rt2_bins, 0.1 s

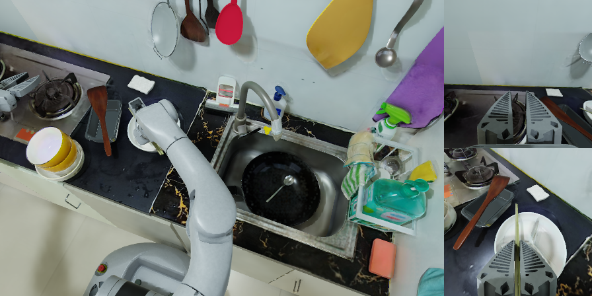R 615 142 225, 29 42 -86, 82 -57 -1, 12. L 609 540 373, 93 4 -38, 4 -100 0, 39. Camera 184 -309 1157, 44 16 -88, 34 -94 -1

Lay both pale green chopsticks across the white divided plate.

0 128 128 128 128 128 128 241 128 128 128 128 128 128 170
